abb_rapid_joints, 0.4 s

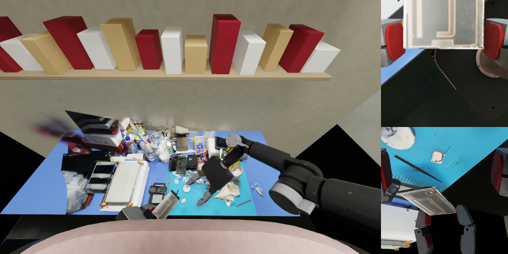R joints -52 113 -123 22 49 -65 -102, 293 -21 77, -29 56 -78, -88 -47 0, 106. L joints -45 -91 154 -119 43 75 -12, 187 175 44, 26 -23 -94, -66 -75 0, 74. Torso joints 206. Base. Camera 79 0 903, 66 0 -75, 0 -100 0
T_ROB_R: MoveAbsJ [-51.6,112.5,-123.1,21.6,48.7,-65.4,-101.6], vmax, fine, tool0;
T_ROB_R: g_MoveTo 106.0;
T_ROB_L: MoveAbsJ [-45.4,-91.0,153.5,-119.4,42.7,75.0,-11.8], vmax, fine, tool0;
T_ROB_L: g_MoveTo 74.2;
Set_torso [205.8];
Set_base [0.0,0.0,0.0];

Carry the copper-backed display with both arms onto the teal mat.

T_ROB_L: MoveAbsJ [-58.2,-88.8,152.0,-119.4,24.1,80.1,7.7], vmax, fine, tool0;
T_ROB_L: g_MoveTo 72.9;
Set_base [0.0,0.0,-0.1];
